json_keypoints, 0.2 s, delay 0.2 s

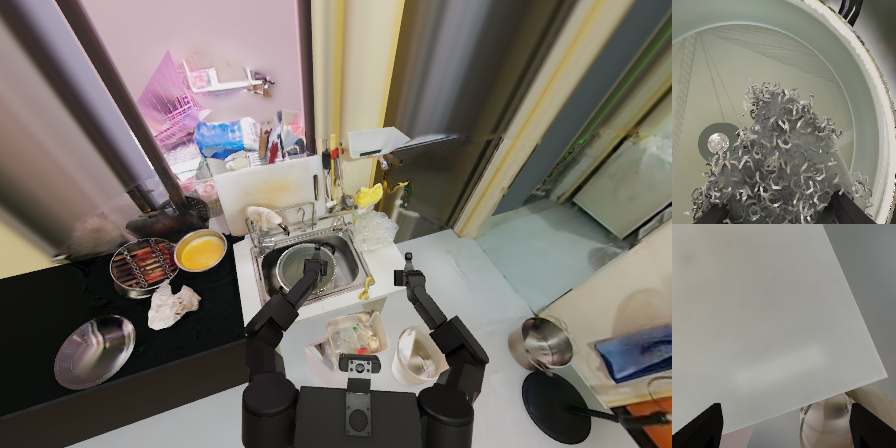R 567 -232 90, 52 1 -85, 5 -100 2, 64. L 613 154 50, 51 -3 -86, -5 -100 1, 43. Camera -76 65 1231, 63 1 -78, 5 -100 3
{"right": {"points": [504.0, -233.2, 192.4, 564.6, -189.9, 89.3, 568.6, -274.1, 90.7]}, "left": {"points": [551.9, 157.5, 153.8, 611.2, 122.6, 50.5, 614.2, 185.4, 50.2]}}

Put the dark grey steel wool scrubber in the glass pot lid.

{"right": {"points": [475.5, -153.1, 180.7, 545.3, -115.9, 81.0, 540.0, -200.4, 81.7]}, "left": {"points": [582.8, 199.1, 122.7, 642.3, 167.7, 19.1, 644.6, 226.1, 19.3]}}
